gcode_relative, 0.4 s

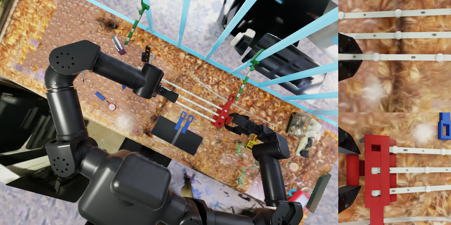R 422 -308 15, -3 35 -94, 100 7 0, 56. L 346 152 31, 0 1 -100, -100 -8 0, 11. Camera 295 32 996, -1 -1 -100, 52 -86 0

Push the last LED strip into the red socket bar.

T1 G91 G1 X0.0 Y0.0 Z0.0 A0.0 B0.0 C0.0 S14.4
T2 G91 G1 X0.9 Y-3.7 Z0.2 A0.0 B0.0 C0.0 S0.0
